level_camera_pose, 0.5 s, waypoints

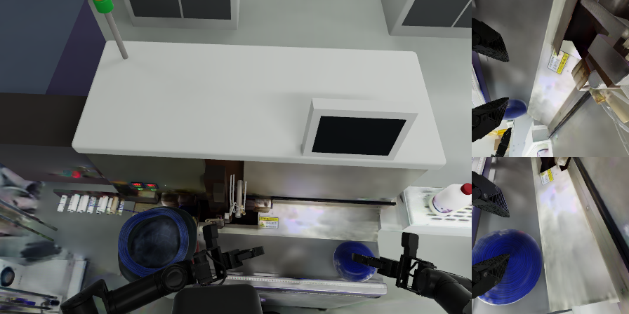R 441 1230 237, -45 79 41, 86 51 -5, 61. L 73 1199 256, 72 59 36, 64 -77 -3, 61. Camera 1342, 0 88 47, 100 1 0
R610808309455579541586551495061 L518800314572559536564423497061

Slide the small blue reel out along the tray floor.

R623811309457581540587549496060 L527808314572559536564423497060
